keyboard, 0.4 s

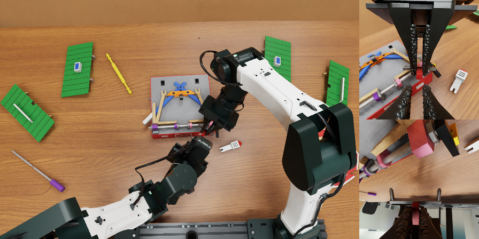R 73 666 212, -41 81 -42, 84 15 -53, 8. L 50 669 182, 45 36 82, 84 15 -52, 13. Camera 789, 0 94 35, 100 0 0

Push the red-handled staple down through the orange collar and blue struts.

R> x8 L> d1 f1 w2 x1
